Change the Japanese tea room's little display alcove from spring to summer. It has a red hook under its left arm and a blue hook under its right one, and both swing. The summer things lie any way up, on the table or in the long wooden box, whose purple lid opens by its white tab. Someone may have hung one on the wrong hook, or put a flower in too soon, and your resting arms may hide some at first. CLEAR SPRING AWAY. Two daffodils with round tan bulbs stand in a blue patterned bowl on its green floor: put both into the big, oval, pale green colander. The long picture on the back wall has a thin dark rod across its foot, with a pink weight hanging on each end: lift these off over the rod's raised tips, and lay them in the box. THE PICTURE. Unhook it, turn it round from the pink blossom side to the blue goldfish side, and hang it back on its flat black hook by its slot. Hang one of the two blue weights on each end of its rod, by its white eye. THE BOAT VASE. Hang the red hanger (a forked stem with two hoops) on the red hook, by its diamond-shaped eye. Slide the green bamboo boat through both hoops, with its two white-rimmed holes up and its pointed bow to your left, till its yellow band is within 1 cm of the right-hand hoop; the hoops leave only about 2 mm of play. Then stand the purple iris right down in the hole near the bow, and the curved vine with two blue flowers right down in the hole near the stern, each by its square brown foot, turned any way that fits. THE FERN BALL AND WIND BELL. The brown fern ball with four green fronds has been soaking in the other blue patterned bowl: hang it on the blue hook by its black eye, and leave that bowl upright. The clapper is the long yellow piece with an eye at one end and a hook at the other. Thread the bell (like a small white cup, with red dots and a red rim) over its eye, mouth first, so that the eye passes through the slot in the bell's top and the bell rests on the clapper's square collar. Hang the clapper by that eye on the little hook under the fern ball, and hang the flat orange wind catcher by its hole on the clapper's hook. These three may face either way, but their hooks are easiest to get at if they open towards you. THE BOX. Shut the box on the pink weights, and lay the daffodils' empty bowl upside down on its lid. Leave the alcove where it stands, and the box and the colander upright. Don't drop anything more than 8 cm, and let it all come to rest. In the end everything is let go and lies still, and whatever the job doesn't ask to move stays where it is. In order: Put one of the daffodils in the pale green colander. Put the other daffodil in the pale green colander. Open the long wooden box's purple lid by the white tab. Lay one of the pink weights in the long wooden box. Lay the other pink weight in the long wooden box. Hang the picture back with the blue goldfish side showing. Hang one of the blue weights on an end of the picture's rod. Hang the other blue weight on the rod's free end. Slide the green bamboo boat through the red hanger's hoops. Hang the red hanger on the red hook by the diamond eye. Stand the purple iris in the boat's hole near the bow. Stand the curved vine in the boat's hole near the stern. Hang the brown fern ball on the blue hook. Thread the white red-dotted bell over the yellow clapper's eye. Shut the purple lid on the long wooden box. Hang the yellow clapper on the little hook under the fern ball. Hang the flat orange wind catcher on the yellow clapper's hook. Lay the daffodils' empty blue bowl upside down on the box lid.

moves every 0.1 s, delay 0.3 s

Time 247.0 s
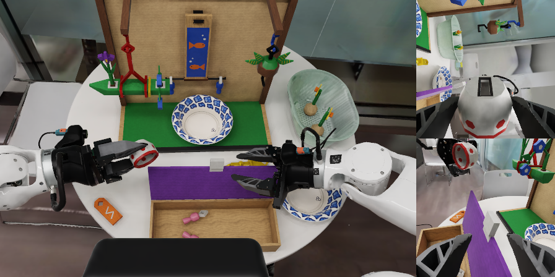C557 R518661339410533530529491595037e615600266 L476648337595504532507401493051e375601268

R487505489506497500493
R495499470513493501500
R499501463515493501500
R498502463515493501500
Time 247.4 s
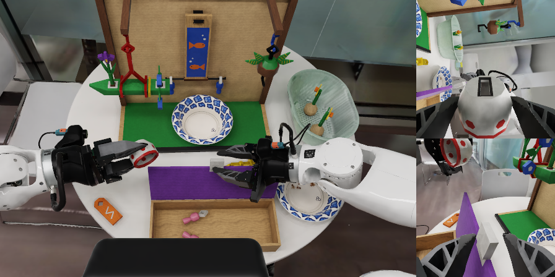C557 R509664340410531529526487596027e614601272 L476648337595504532507401493051e375601268

R499506464514493499500
R499508465514493498500
R499512466514494498500
R499515467514494497500
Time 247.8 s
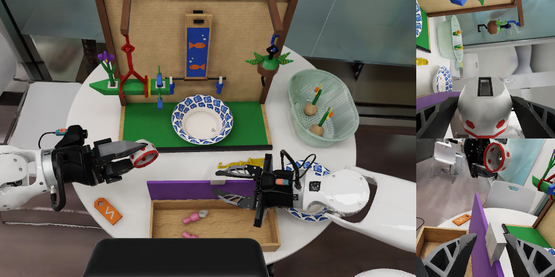C557 R509665328407525527517466593026e615601266 L476648337595504532507401493051e375601268

R500518469514495496500
R500518472514496495500
R499522474514497494500
R499524476514498494500
